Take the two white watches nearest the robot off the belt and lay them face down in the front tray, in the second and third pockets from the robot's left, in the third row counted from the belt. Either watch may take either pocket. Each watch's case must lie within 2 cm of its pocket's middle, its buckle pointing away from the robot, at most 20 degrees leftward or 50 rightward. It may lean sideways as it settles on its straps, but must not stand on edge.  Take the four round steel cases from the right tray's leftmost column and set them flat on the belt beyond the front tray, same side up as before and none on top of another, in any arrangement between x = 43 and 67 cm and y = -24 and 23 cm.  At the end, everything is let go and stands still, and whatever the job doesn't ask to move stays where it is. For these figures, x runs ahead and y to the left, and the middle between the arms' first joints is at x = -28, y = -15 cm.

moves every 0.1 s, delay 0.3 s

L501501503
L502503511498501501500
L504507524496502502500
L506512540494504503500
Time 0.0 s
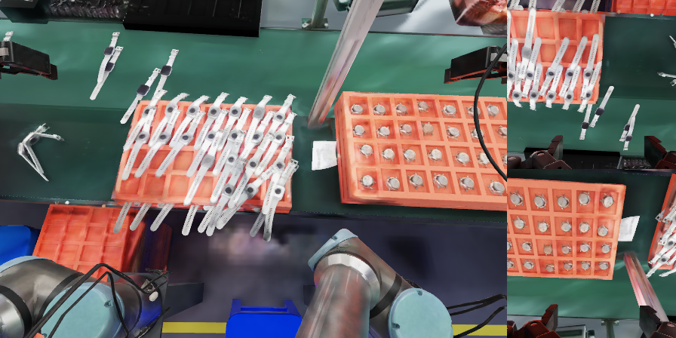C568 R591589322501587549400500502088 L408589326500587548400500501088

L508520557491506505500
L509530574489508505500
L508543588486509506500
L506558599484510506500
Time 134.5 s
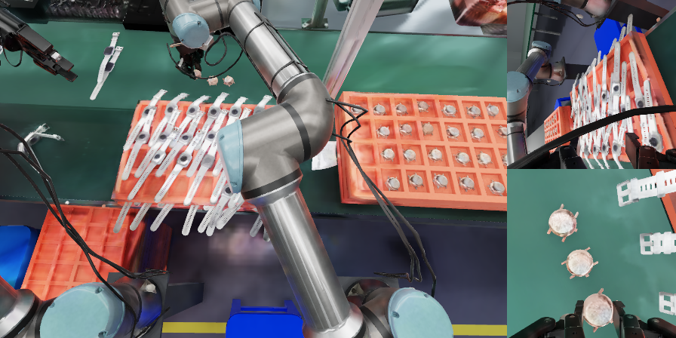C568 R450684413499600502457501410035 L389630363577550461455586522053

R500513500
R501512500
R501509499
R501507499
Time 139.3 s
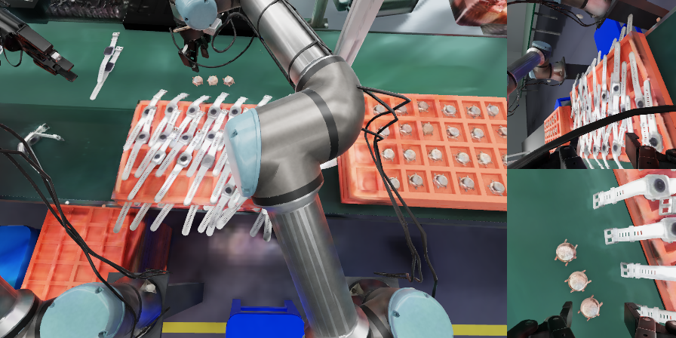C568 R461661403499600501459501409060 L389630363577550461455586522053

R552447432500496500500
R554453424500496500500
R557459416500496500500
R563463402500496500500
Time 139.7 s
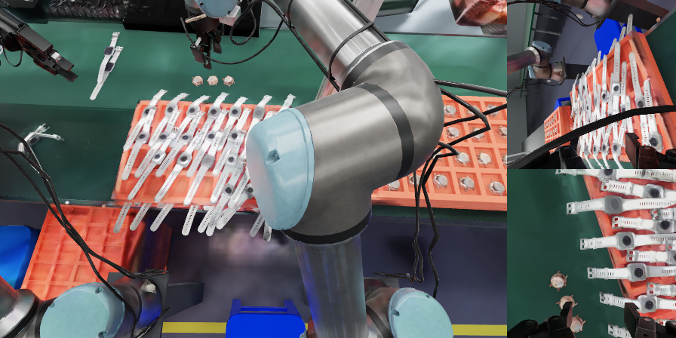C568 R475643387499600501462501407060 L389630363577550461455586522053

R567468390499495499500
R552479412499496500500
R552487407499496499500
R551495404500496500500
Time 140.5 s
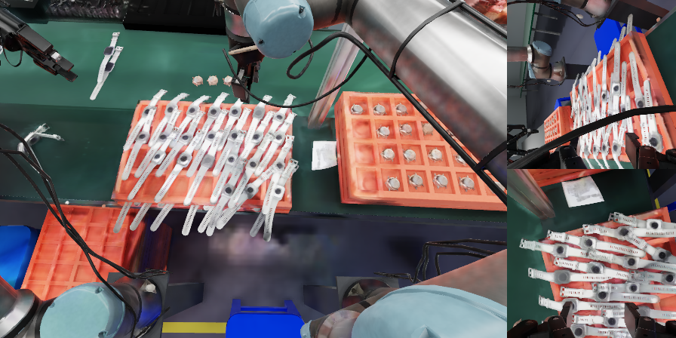C568 R502630343500600500469500405060 L389630363577550461455586522053

R542528405500496500500
R535530417500496500500
R529529430500497500500
R522525444
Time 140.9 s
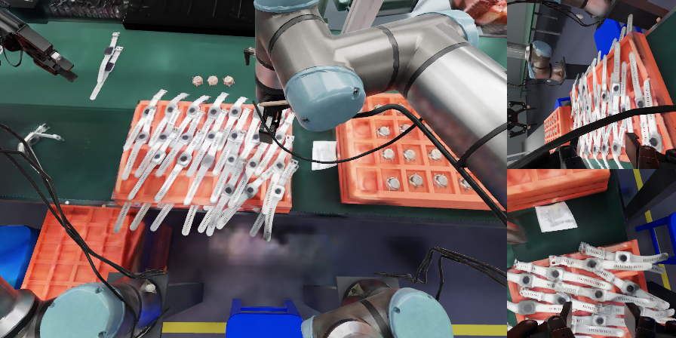C568 R514633317500600500472500404060 L389630363577550461455586522053

R516519460
R510513475
R506507486
R503504493
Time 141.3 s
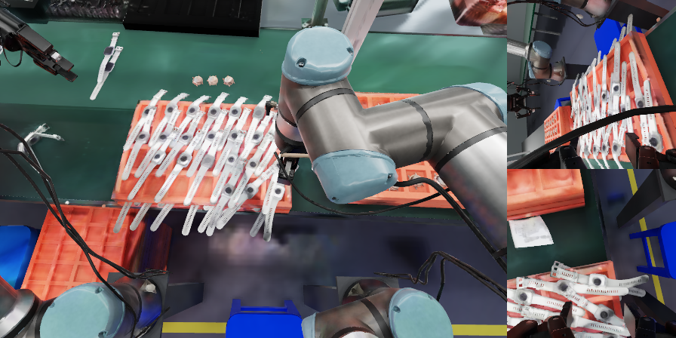C568 R520640301500600500474500403060 L389630363577550461455586522053

R502502497
R501501498
hold
hold
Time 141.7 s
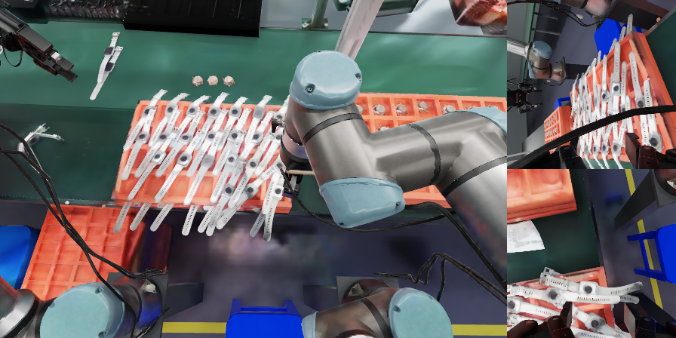C568 R521641298500600500475500403060 L389630363577550461455586522053

hold
R502501506
R510504520500498500500
R522510542500496500500
R538516565501494500500
R558524586501492500500
R578531600502490500500
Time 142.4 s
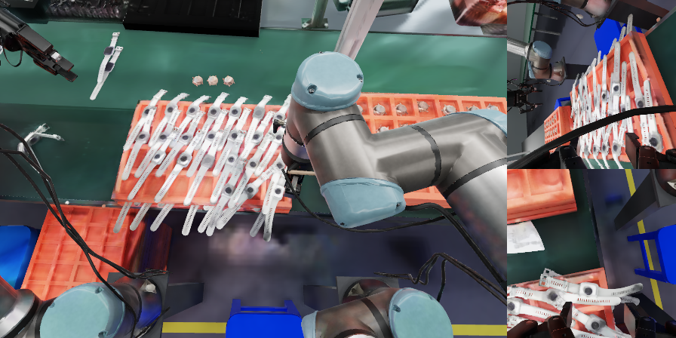C568 R523642300500600500475500403060 L389630363577550461455586522053

R567526580502492500500
R582531582502491500500
R594534578502491500500
R577528561502493500500
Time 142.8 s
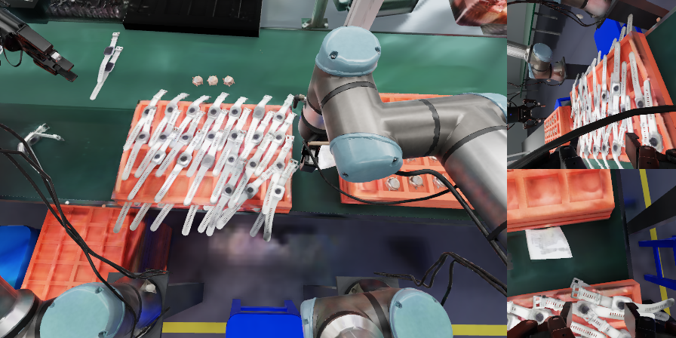C568 R537648320500600501482501402060 L389630363577550461455586522053

R587531558502493500500
R589532551502493499500
R588531545502493499500
R574527535501494499500
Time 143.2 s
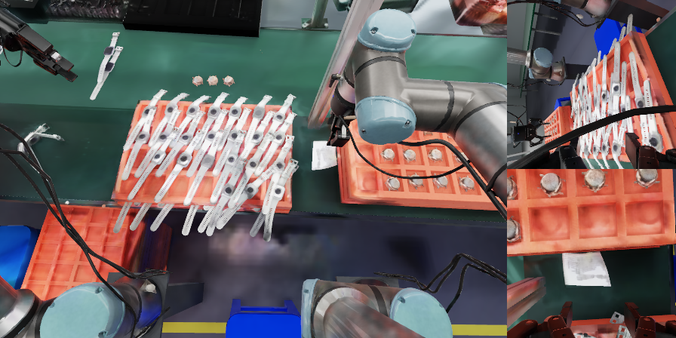C568 R556655337499600503488503401060 L389630363577550461455586522053

R552519523501496500500
R532511513
R517506507
R508502504
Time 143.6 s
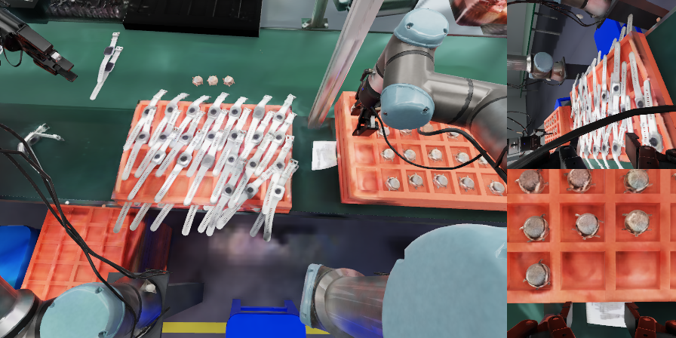C568 R576662346500600504494504400060 L389630363577550461455586522053

R504501503
R502500502
hold
hold
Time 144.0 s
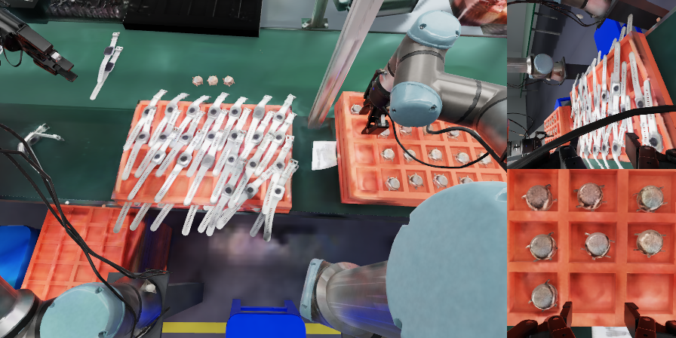C568 R580664348500600504495504400060 L389630363577550461455586522053

hold
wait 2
R499500506500500499481
R500501512500500499481
R500501517501500499481
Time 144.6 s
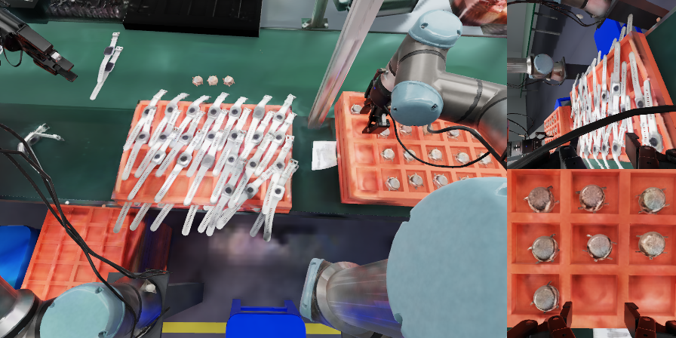C568 R580664348500600504495504400060 L389630363577550461455586522053

R501501518
R501501520501500500492
R501501521
R501502523
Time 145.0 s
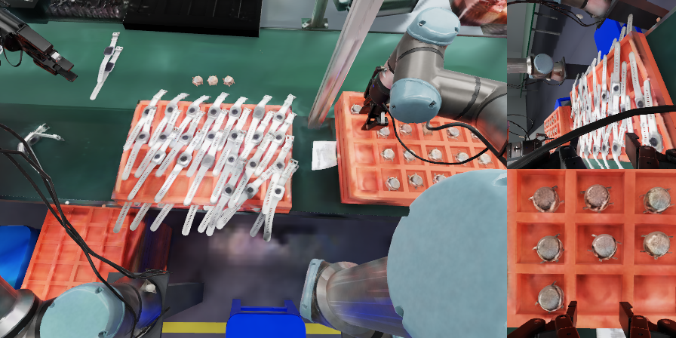C568 R580664351500600505495505400041 L389630363577550461455586522053

R500502521
R500502522501500500500
R500502522
R501502523
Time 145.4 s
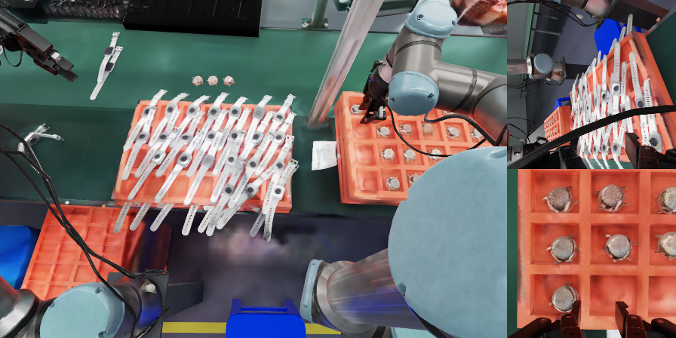C568 R580664356500600505495505400041 L389630363577550461455586522053

R501501521
R501506519502500500500
R500511517
R500515515
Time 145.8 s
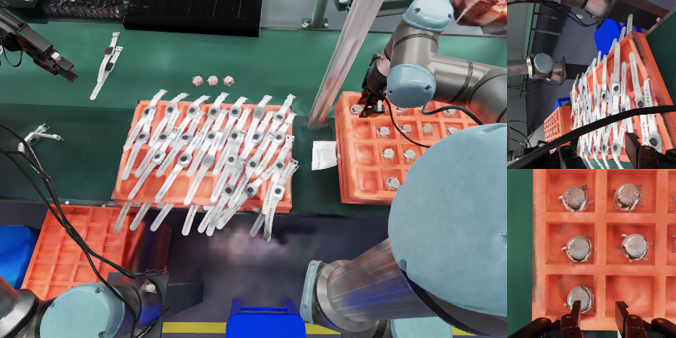C568 R581665362500600506495506400041 L389630363577550461455586522053

R500514512
R500514508
R500514505
R500512502
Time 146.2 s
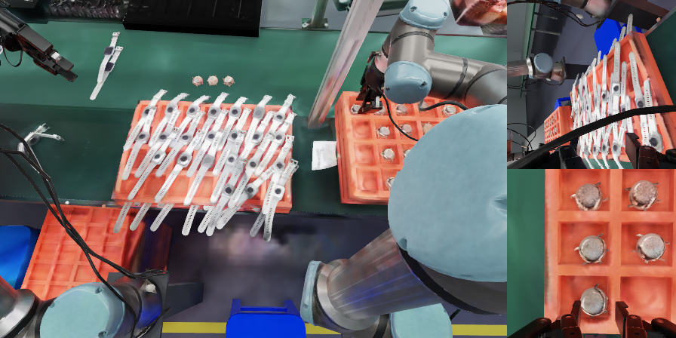C568 R581667366500600507495507400041 L389630363577550461455586522053

R500511500
R499510499
R499508499
R499505501
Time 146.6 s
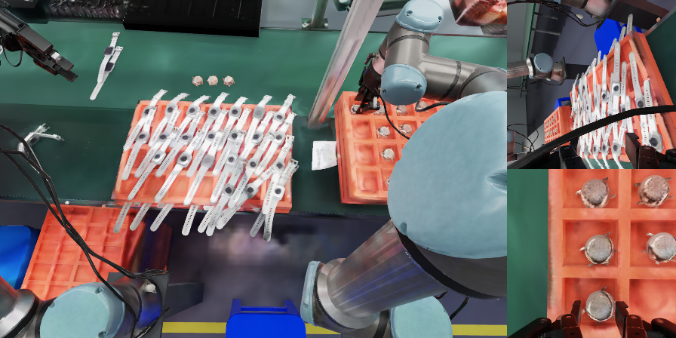C568 R581670367500600508495508400041 L389630363577550461455586522053

R499503503
R499502505
R500502507
R500501507
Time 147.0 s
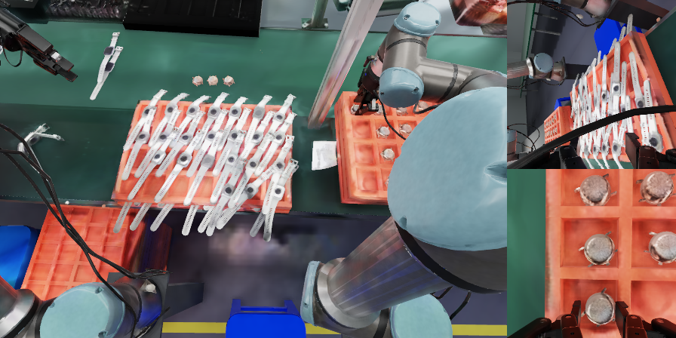C568 R581671367500600508495508400041 L389630363577550461455586522053

R500501507
R500501508
R500501508
R500501506
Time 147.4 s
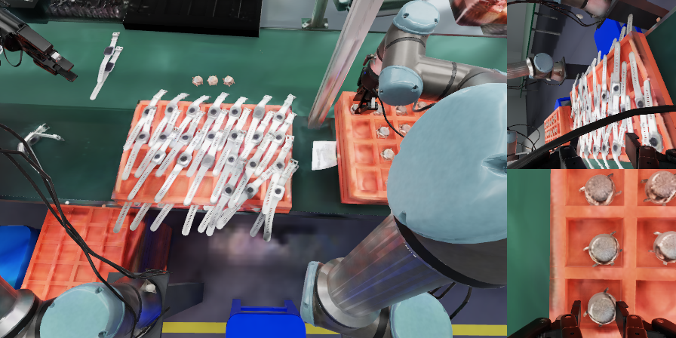C568 R581671369500600508495508400041 L389630363577550461455586522053

R499501504
R499502500498500500500
R499503497496500500500
R499504496496500500500
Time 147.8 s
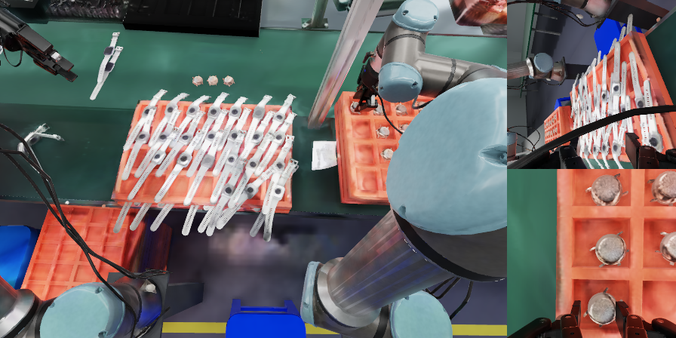C568 R581671371500600508495508400041 L389630363577550461455586522053

R499505496497500500500
R499505497
R499505498
R500504499499500500460
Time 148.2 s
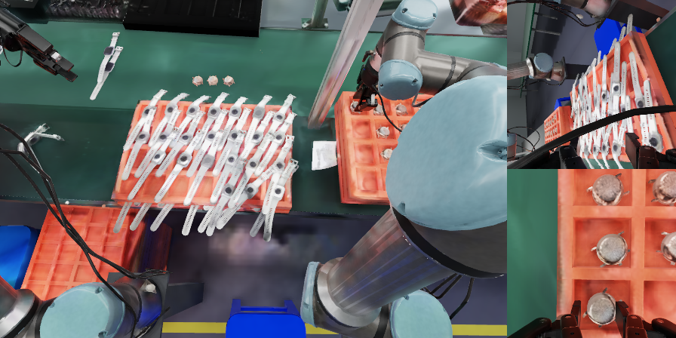C568 R581672370500600506495506400041 L389630363577550461455586522053

R500504499499500500460
R500503499499500500460
R500502499
R499501499500500500465
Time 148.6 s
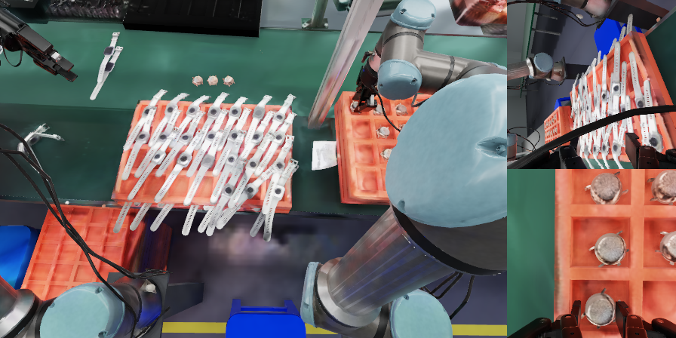C568 R581672370500600505495505400041 L389630363577550461455586522053

R499500498500500500465
R499500498500500500465
R499500498
R499494498
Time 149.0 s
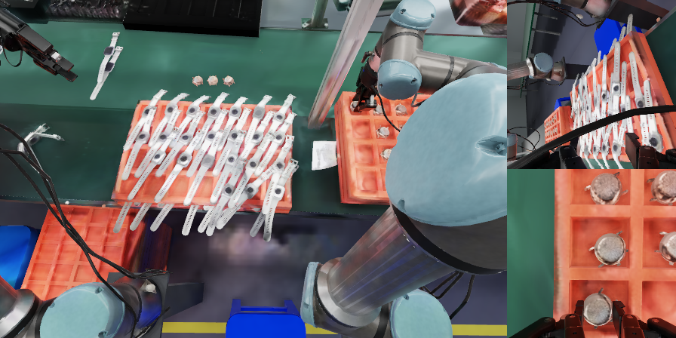C568 R581672370500600505495505400035 L389630363577550461455586522053

R499489498
R499483498
R500480499
R499480494
R499482489
R499484484
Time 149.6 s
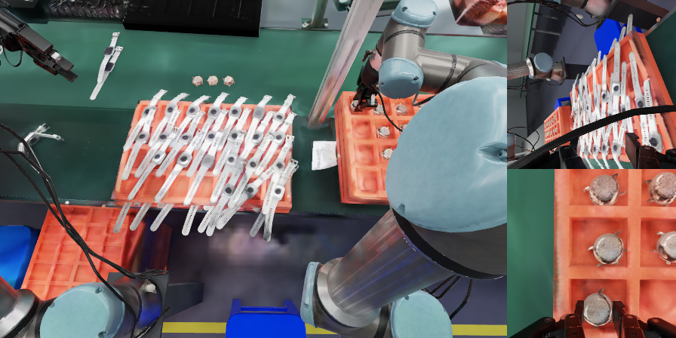C568 R581670370500600505495505400035 L389630363577550461455586522053

R499486480
R499487478
R499488477
R499490481
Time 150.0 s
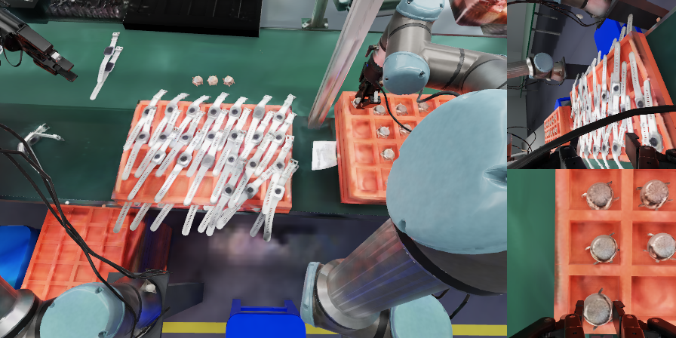C568 R581666367500600505495505400035 L389630363577550461455586522053

R499490481
R499490480
R499489479
R499489478
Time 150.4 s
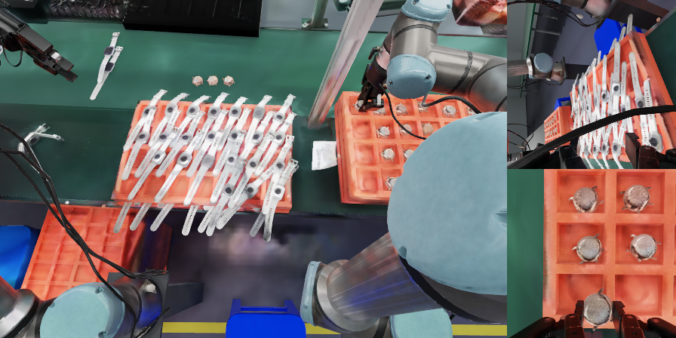C568 R581663363500600505495505400035 L389630363577550461455586522053

R499489478
R499489479
R499490481
R499491482
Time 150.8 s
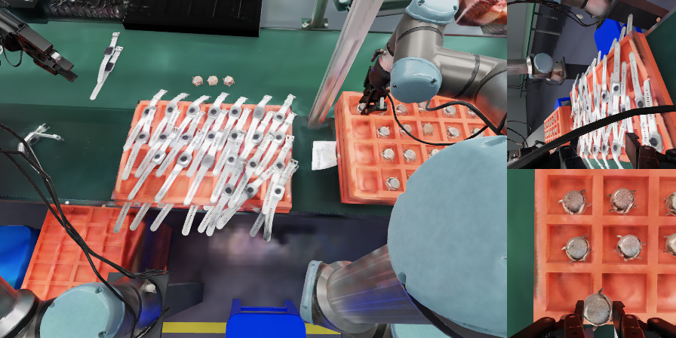C568 R580660358500600505495505400035 L389630363577550461455586522053

R499492484
R499493485
R499493486
R499494487
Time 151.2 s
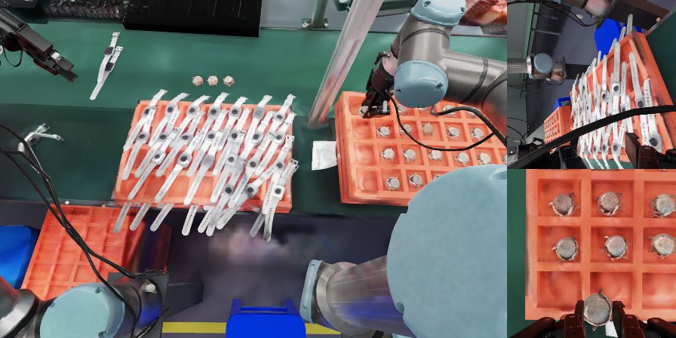C568 R580658354500600505495505400035 L389630363577550461455586522053

R500495488
R500495489
R500496490
R500496491
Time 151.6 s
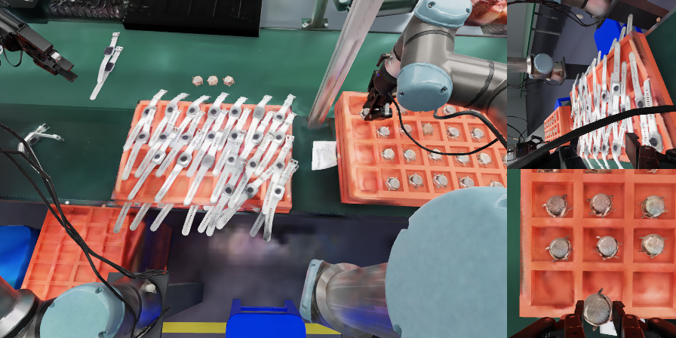C568 R580656351500600505495505400035 L389630363577550461455586522053

R499497492
R499497493
R499497494
R500498494
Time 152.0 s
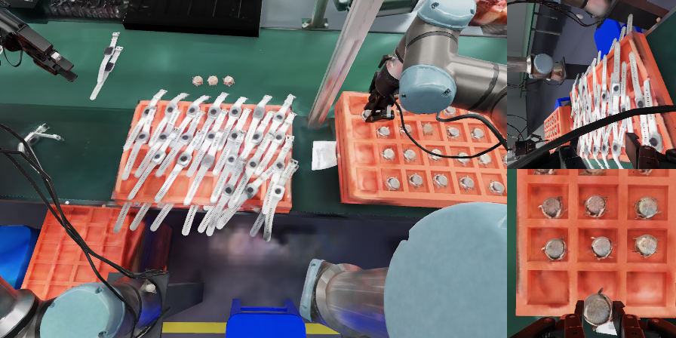C568 R580655349500600505495505400035 L389630363577550461455586522053

R500498494
R500498494
R500498494
R500498495
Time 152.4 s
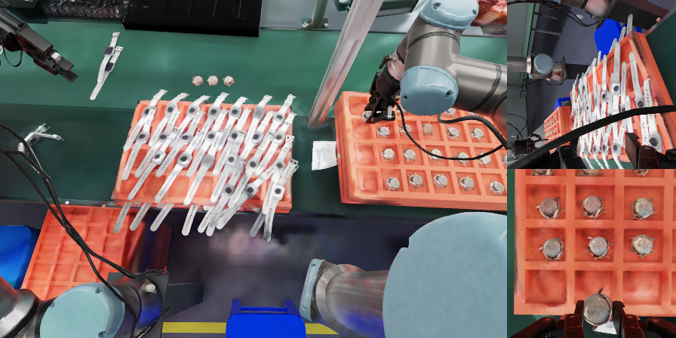C568 R580654348500600505495505400035 L389630363577550461455586522053

R499498495
R499498495
R499498495
R500498495
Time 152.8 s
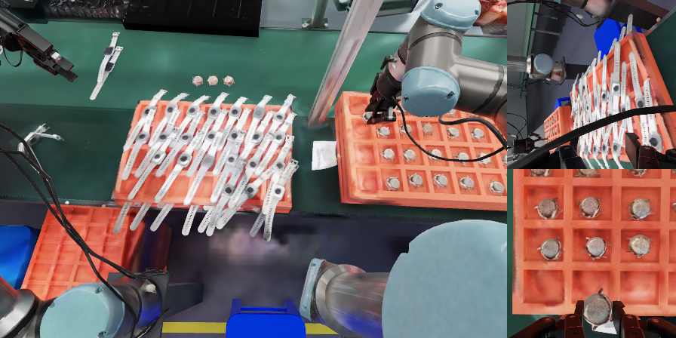C568 R580654347500600505495505400035 L389630363577550461455586522053

R500499495
R500499495
R500499496
R500500497
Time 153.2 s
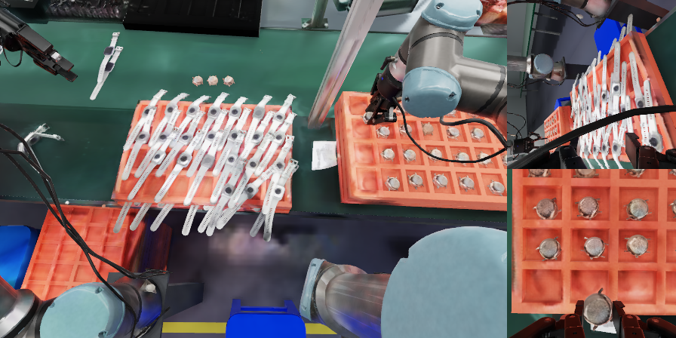C568 R580653346500600505495505400035 L389630363577550461455586522053

R500500497
R500500498
hold
hold
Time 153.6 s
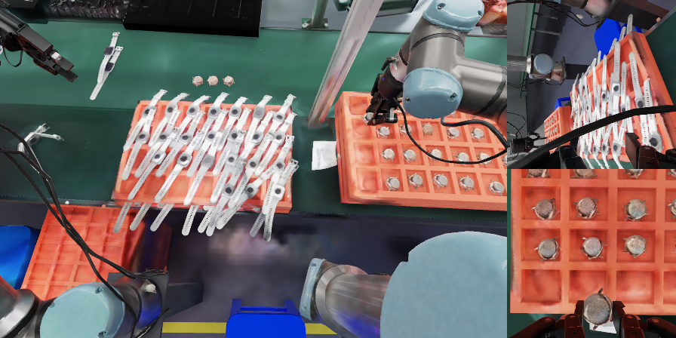C568 R580653345500600505495505400035 L389630363577550461455586522053

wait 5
R494498499
R478493495499502501490
R456486488499504501490
R430477478498506501490
R408468466498508501490
R393462452498509501490
R414469458498507500490
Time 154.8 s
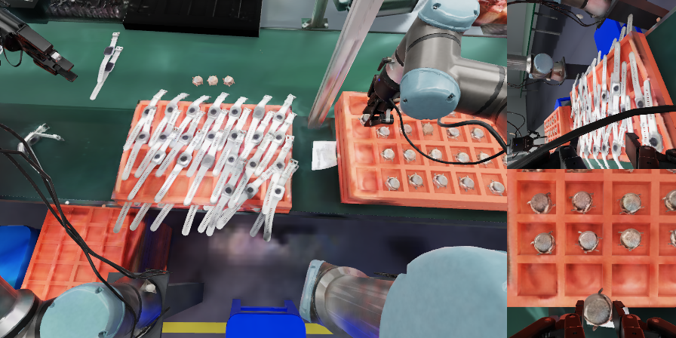C568 R573651343500600504493504400035 L389630363577550461455586522053

R411467448498508500490
R413467439498509500490
R413465430498510500490
R418466425499510500490
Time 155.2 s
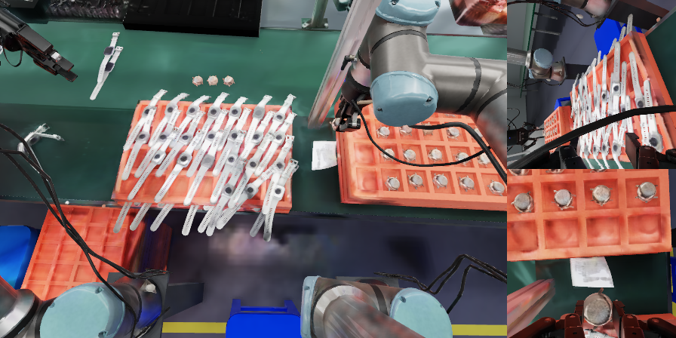C568 R550643333499600502486502401035 L389630363577550461455586522053

R431470430499508499490
R449477443499506499490
R468485462499504499490
R482491477
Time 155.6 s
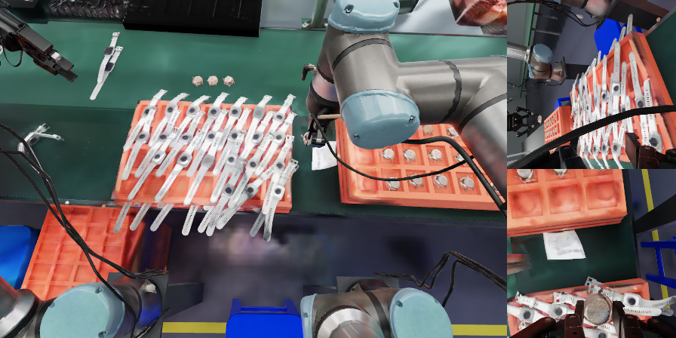C568 R530635317499600500478500402035 L389630363577550461455586522053

R491495488
R496497495
R498498498
hold
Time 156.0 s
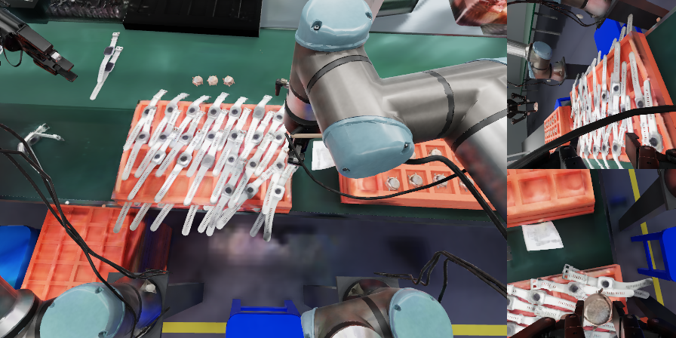C568 R522632308500600499475499403035 L389630363577550461455586522053

hold
hold
hold
R499499503
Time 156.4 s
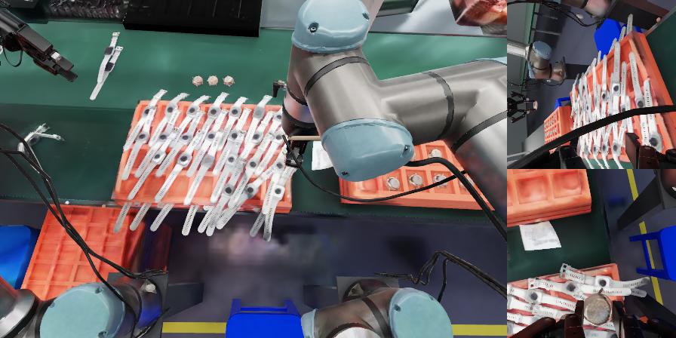C568 R522632307500600499475499403035 L389630363577550461455586522053

R495496511501501500490
R490492524
R482487541501502501490
R474483559502502501490
R464482576502503501490
R455483592502504502490
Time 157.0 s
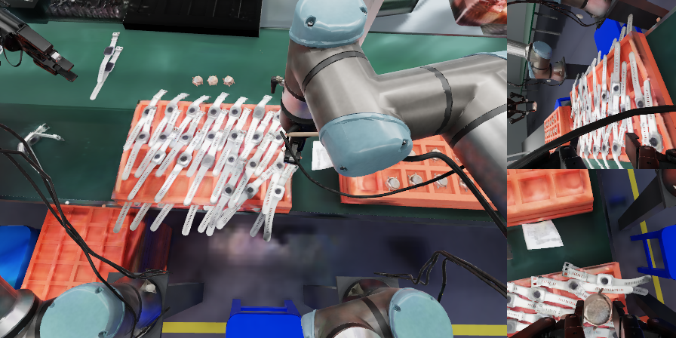C568 R520630311500600500474500403035 L389630363577550461455586522053

R445487605503504502490
R436494615503505502490
R448499591502504502490
R442507596502504502490
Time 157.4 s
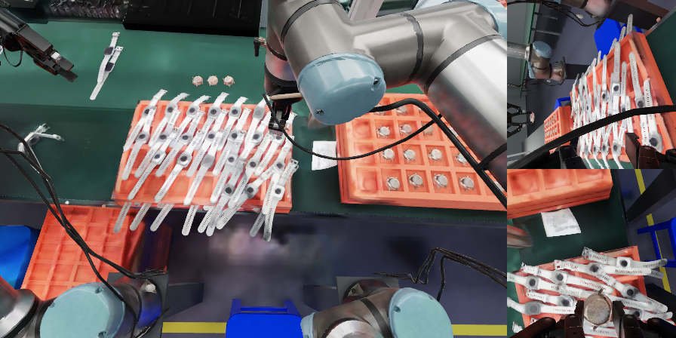C568 R512625329499600502472502404035 L389630363577550461455586522053

R435517600502504502490
R424529610503505502490
R437527588502504502490
R431537590502504502490
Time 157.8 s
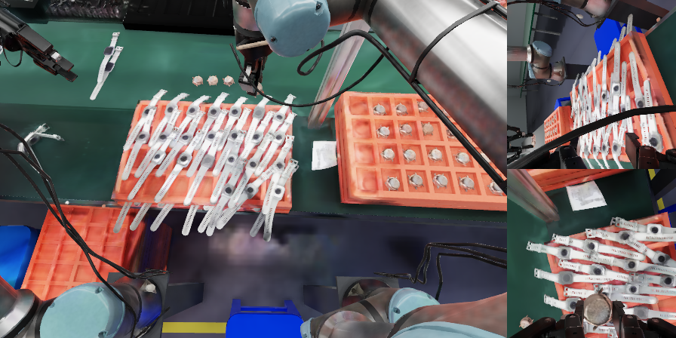C568 R498625354498600504468503405035 L389630363577550461455586522053

R426548589502504502490
R440541569502504502490
R433553571502504502490
R429563569502504502490
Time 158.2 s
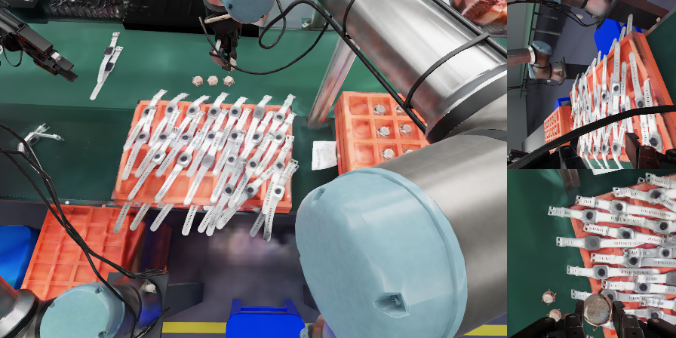C568 R482632377497600506465504406035 L389630363577550461455586522053

R423575569502505503490
R438563554502504502490
R438568548502504502490
R440571542502504502490
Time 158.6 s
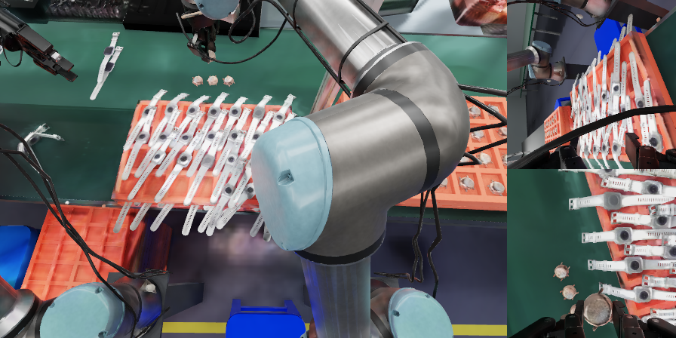C568 R465644394495600508462506408035 L389630363577550461455586522053

R440576538501503502490
R443577532501503502490
R450571525501503502490
R460561518501503502490
